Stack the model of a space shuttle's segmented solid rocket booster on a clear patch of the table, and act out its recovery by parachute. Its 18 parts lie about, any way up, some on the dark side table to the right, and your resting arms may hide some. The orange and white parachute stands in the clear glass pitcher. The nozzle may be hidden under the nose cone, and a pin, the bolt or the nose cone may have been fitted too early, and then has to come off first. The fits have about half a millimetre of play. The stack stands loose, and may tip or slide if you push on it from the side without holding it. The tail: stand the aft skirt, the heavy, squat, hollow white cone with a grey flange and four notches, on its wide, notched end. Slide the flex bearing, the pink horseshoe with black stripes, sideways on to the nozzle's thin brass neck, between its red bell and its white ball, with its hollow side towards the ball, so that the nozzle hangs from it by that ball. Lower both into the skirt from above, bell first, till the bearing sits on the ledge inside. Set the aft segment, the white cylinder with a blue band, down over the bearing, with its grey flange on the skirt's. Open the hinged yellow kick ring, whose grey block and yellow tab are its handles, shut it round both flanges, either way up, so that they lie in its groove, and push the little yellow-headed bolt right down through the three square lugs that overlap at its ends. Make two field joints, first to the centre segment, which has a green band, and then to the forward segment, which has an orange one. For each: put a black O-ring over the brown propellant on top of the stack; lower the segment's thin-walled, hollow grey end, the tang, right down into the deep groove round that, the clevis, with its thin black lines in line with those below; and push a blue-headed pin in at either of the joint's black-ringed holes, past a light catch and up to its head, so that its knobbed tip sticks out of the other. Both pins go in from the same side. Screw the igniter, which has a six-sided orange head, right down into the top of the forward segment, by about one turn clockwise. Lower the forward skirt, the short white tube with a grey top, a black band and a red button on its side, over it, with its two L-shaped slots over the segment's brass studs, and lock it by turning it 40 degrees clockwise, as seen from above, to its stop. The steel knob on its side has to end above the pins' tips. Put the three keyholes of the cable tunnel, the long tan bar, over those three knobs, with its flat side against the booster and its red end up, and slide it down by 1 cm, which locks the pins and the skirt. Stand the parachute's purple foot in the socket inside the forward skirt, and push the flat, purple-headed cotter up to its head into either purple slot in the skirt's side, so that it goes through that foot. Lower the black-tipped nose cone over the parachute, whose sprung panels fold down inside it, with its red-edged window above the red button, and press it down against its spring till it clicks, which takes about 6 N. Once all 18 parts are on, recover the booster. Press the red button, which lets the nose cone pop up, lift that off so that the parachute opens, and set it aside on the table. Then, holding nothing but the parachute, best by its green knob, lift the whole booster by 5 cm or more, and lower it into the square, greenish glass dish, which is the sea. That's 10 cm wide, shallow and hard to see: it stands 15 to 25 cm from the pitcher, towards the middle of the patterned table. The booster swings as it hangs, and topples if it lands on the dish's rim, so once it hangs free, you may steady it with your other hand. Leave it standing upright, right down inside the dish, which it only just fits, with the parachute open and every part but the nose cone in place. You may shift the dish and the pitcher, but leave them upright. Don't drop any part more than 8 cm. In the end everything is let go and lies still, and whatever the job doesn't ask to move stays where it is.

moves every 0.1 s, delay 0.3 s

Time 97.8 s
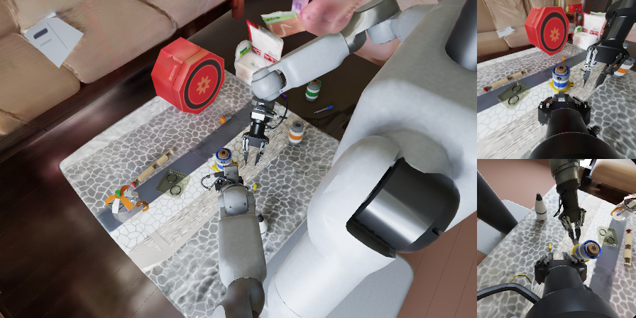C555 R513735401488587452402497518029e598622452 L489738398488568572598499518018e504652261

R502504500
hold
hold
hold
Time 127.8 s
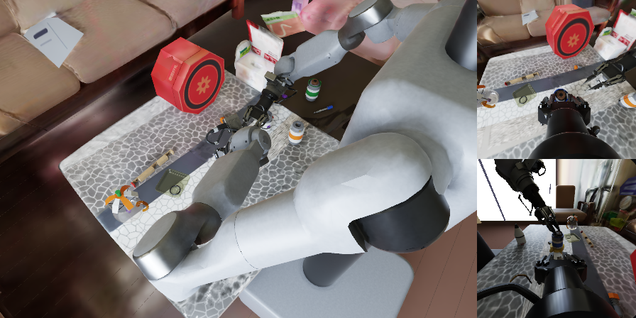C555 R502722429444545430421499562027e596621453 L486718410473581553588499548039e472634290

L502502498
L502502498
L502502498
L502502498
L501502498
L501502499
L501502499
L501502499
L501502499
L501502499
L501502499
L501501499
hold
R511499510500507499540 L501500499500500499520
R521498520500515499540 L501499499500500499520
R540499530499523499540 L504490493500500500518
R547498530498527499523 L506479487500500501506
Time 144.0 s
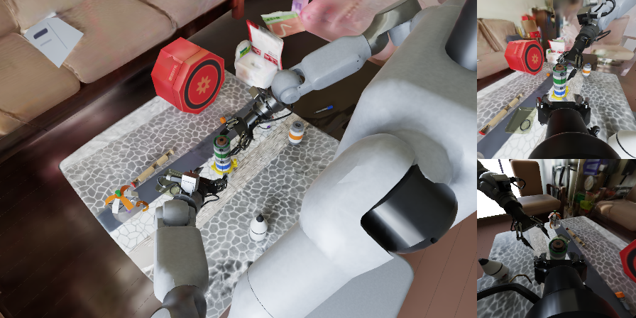C555 R486712409430563467457500590075e617620452 L480710393530559575593501463079e480629257

R538490524502500496500 L502490505495504502500
R546504533503500492500 L502495504
R550512538504501491500 L502502499
R551515539504501491500 L502502499
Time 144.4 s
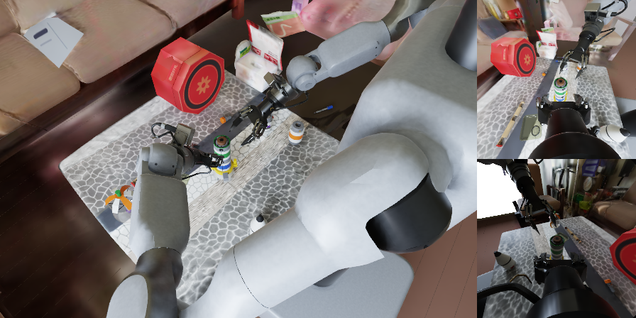C555 R500704418432566468457500590075e628611454 L479699398533571562588500453079e472623264

R552516539504501491460 L502502500
R552515541505501491460
R552515541505501490468
R551515541504501491487
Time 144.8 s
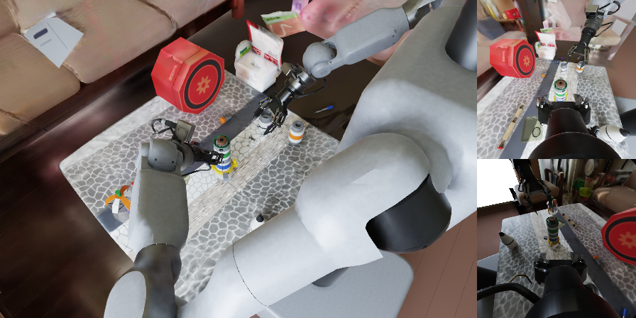C555 R523711435442577473458500591056e639601453 L479699397534571562588500453079e471623265

R552515542504502491500
R553516542504502490500
R553516541504501490500
R552515542505501491500
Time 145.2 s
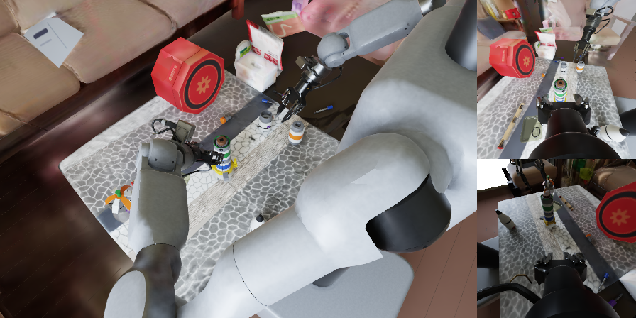C555 R541716450451584478459500591033e644595452 L479699397534571562588500452079e471623265

R553515543505502491500
R553515541504502491500
R554516540504501490500
R555516541504501490500
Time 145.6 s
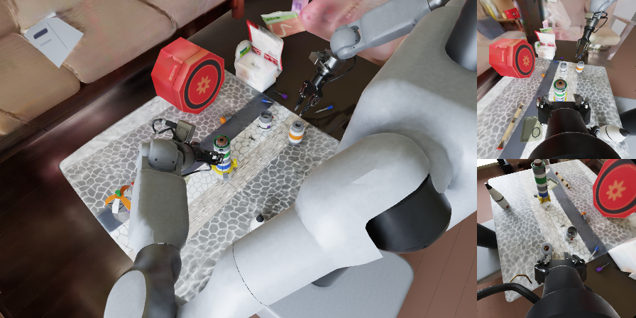C555 R562722466462591484459500591033e648592451 L480699397534571562588500452079e471623265

R554515541504502490500
R555516541505502490500
R547514535504501492500
R542512530503501493500
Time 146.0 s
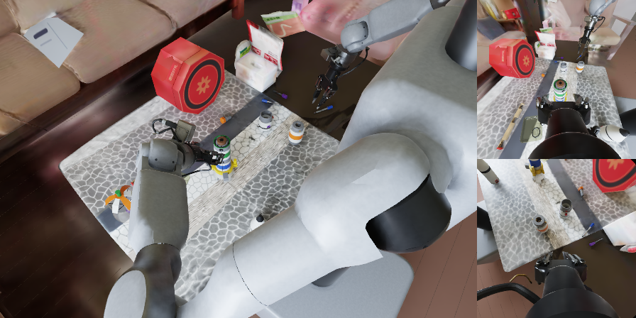C555 R586729485477597491461500592033e648591451 L480699397534571562588500452079e471623265

R530508522502501495500
R522506515501501496500e494500504
R510503506e495498503
R502500503
